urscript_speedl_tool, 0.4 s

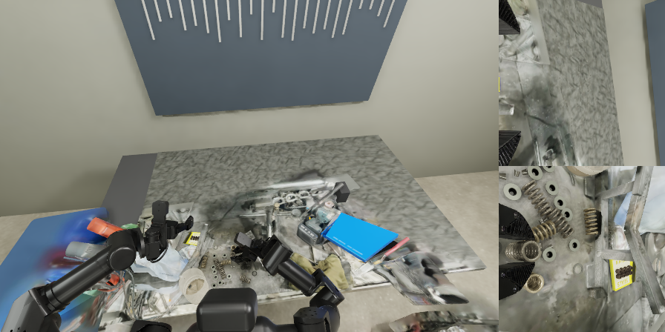R -97 1150 497, -64 74 19, 27 -1 96, 26. L -322 850 542, 5 58 81, 100 3 -9, 105. Camera 1214, -1 71 70, 100 2 0

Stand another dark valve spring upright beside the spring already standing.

speedl(in_tool([0.002, 0.003, 0.000, -0.48, 0.31, 0.46]), a=5) # right
rq_move(217) # right
speedl(in_tool([0.000, 0.000, 0.000, 0.00, 0.00, 0.00]), a=5) # left
rq_move(0) # left
